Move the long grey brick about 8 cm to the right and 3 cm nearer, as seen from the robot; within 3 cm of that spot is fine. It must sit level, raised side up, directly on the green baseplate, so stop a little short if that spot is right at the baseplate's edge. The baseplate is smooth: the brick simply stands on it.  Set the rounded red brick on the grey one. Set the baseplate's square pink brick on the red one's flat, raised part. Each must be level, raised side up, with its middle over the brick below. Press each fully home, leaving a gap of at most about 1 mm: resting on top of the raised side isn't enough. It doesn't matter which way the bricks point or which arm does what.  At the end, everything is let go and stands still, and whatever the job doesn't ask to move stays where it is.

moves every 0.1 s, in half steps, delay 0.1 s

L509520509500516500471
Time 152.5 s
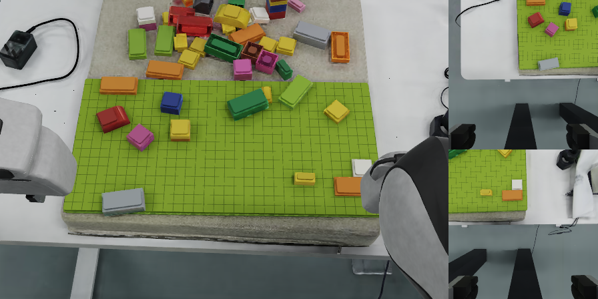C562 R558636301499600497600501495078e553547188 L436632308500600501600500494078e428548192

L518540517500530500471
L524554522500534500488
L520552524500536500509
L520546522500536500500
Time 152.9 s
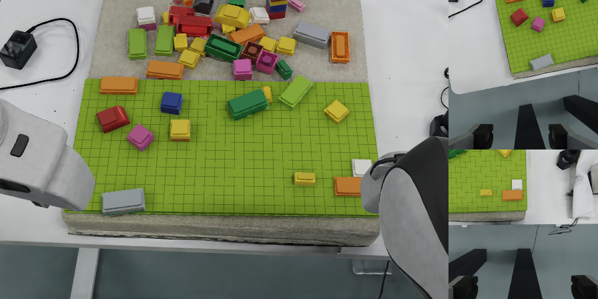C562 R558636301499600497600501495078e553547188 L440640311500600501596500473049e427545200

L520548522500536500500
L520550522500536500500
L520550522500536500500
L520548522500536500500
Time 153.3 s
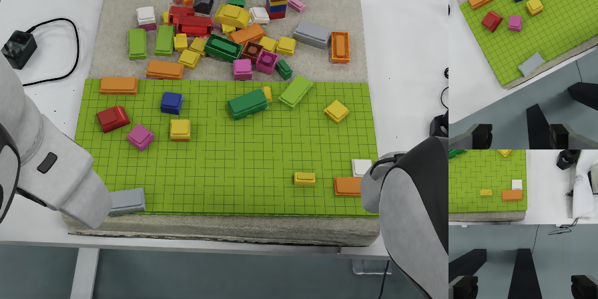C562 R558636301499600497600501495078e553547188 L445651316500600501583500444049e427542214

L522548524500536500500
L520548524500536500500
L520548524500536500500
L520548522500536500500
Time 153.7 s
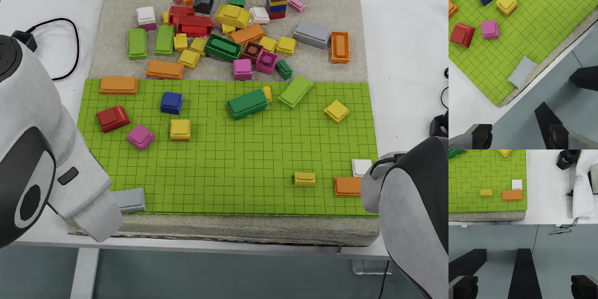C562 R558636301499600497600501495078e553547188 L450660320501600501567500426049e429541226

L522548522500534500500
L522550522500534500500
L522548524500534500500
L511528515500520500500
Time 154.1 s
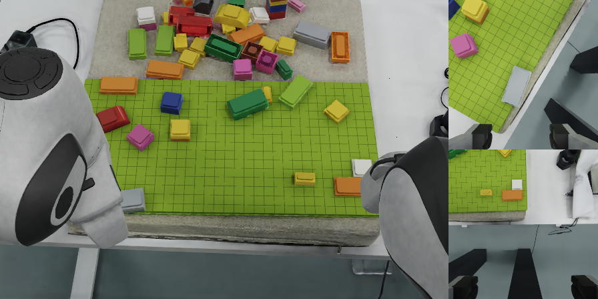C562 R558636301499600497600501495078e553547188 L454671324500600500544500410049e433542239

L509522513500516500500
L511522511500522500500
L513530513500520500500
L511524511500512500500
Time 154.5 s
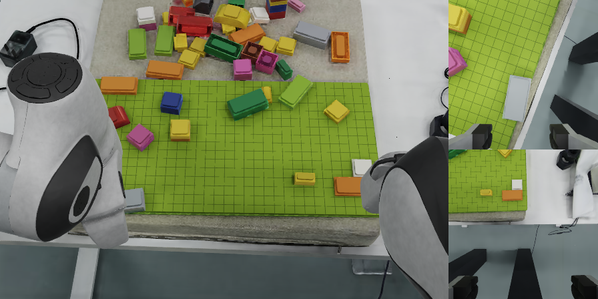C562 R558636301499600497600501495078e553547188 L456676326500600500530500405049e435543246

L507514507500510500500
L507512507500512500500
L507516507500510500500
L507516507500508498500
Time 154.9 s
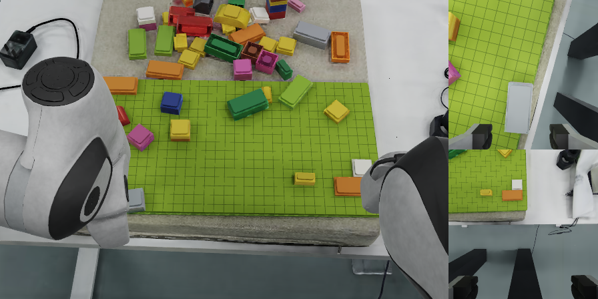C562 R558636301499600497600501495078e553547188 L458680328499600500521501402049e437545251

L507512505500510498500
L507512507500510500500
L505510506500506500500
L502506504
